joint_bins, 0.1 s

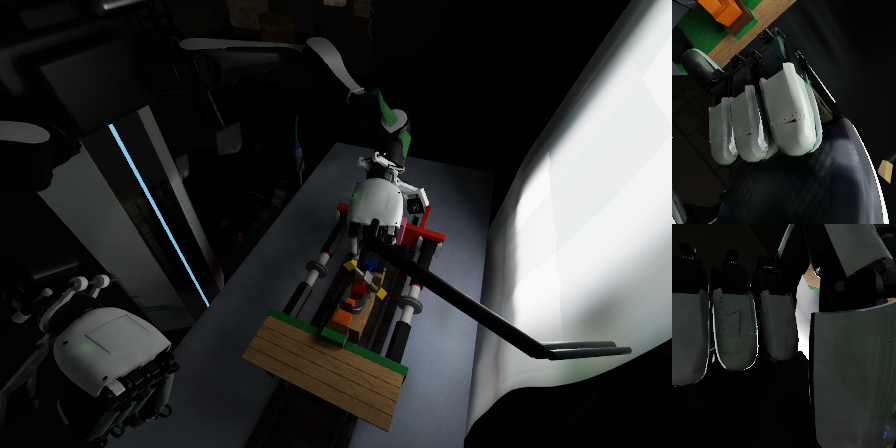R joints -29 -2 22 79 28 -156, 355 -358 231, 20 0 -98, -97 -11 -20, 0, tips 39 81 64, 39 57 67, 23 74 8, 39 72 -5, 53 72 -17. L joints 4 -76 90 111 -50 -37, 466 54 191, -51 -29 -81, 38 -92 9, 32, tips 29 -102 73, 31 -43 75, 20 -74 9, 32 -73 -5, 47 -73 -20. Camera 619 -317 679, -32 60 -73, 88 47 0

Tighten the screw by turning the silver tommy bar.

128 128 128 128 128 128 0 128 128 128 128 128 128 128 128 128 128 128 128 128 128 128 129 137 109 137 146 129 100 128 128 128 128 128 128 128 128 128 128 128 128 128 128 128
